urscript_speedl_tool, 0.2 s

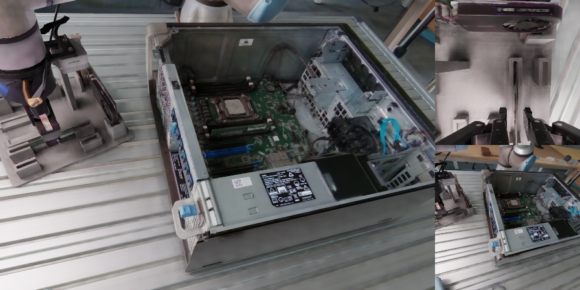R -221 457 320, 0 100 0, 59 0 -81, 23. Camera 497, 15 80 58, 98 -18 0

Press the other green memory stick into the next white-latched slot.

speedl(in_tool([0.000, 0.000, 0.005, 0.00, 0.00, 0.00]), a=5)
rq_move(191)
